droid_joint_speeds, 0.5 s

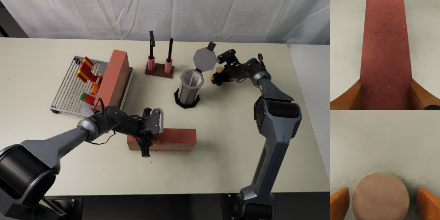R joints -9 136 -95 34 36 -61, 540 -305 20, 44 24 -87, 48 -88 0, 80. L joints -37 103 -54 -67 40 107, 234 -31 102, -2 -68 -74, -100 3 0, 45. Camera 0 1 847, 41 -6 -91, -3 -100 5

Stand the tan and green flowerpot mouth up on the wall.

[0.00, 0.00, 0.00, -0.02, 0.00, 0.02, 0.20, 0.10, -0.25, -0.20, 0.30, 0.19, -0.66, 1.00]
